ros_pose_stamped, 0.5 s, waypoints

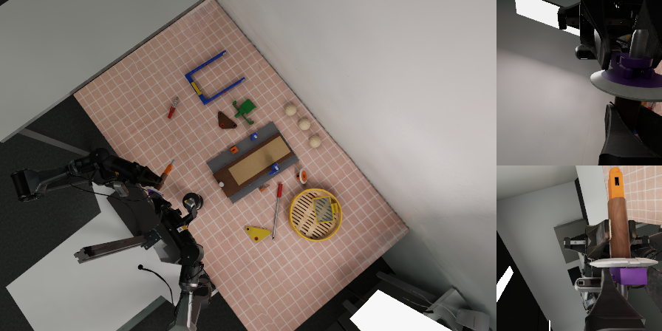R 133 44 339, -1 97 -25, -25 -24 -94, 37. L 167 89 321, 48 -87 11, -23 -24 -94, 20. Camera 341 -178 1400, 9 11 -99, 78 -63 0
right_pose: {position: {x: 0.1333, y: 0.0441, z: 0.3394}, orientation: {x: -0.783, y: 0.097, z: 0.080, w: 0.609}}
right_gripper: {position: 0.0373}
left_pose: {position: {x: 0.1666, y: 0.0892, z: 0.3209}, orientation: {x: -0.272, y: 0.611, z: -0.740, w: 0.066}}
left_gripper: {position: 0.0199}

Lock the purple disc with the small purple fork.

right_pose: {position: {x: 0.1349, y: 0.0030, z: 0.3510}, orientation: {x: -0.782, y: 0.099, z: 0.076, w: 0.610}}
right_gripper: {position: 0.0383}
left_pose: {position: {x: 0.1686, y: 0.0898, z: 0.3210}, orientation: {x: -0.275, y: 0.613, z: -0.738, w: 0.066}}
left_gripper: {position: 0.0000}
